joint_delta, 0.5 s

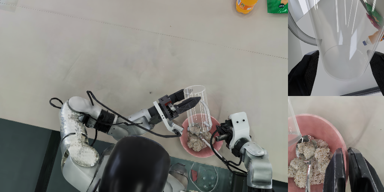R joints -5 -60 -8 -22 58 60 27, 246 -183 49, 45 53 -72, 56 -79 -23, 6. L joints -56 40 -90 -23 84 51 -16, 287 -68 153, 72 -69 10, 46 36 -81, 61. Camera 29 -11 1057, 23 8 -97, 32 -95 0

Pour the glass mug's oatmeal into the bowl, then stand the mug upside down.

R500500500500500500500494 L502498504506506511503484
